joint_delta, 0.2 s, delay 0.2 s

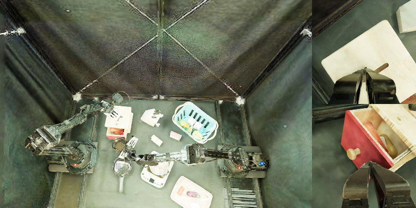R joints 3 58 -39 -73 47 72, 106 225 71, 66 60 -44, 75 -57 34, 0. L joints 53 -12 40 0 43 -1, 257 270 123, 24 -19 -95, -61 -79 0, 0. Camera -210 6 1259, 43 1 -90, 3 -100 0

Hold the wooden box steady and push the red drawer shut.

R470479515490470499500 L501515500502505500500
